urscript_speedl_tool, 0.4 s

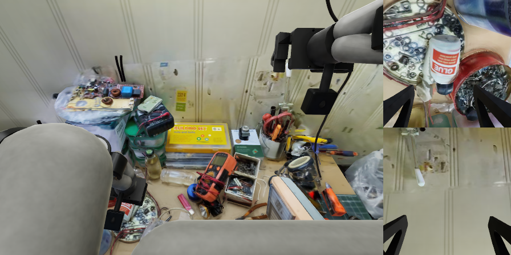R 219 191 383, 1 62 79, -100 -1 2, 89. L -209 572 252, -25 97 5, -96 -26 7, 67. Base. Camera 681, -1 72 70, 100 1 0

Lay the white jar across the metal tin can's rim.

speedl(in_tool([0.000, 0.000, 0.000, 0.00, 0.00, 0.00]), a=5) # right
rq_move(3) # right
speedl(in_tool([0.022, 0.005, 0.073, -0.05, 0.02, 0.02]), a=5) # left
rq_move(63) # left
set_base([0.000, 0.000, 0.000])
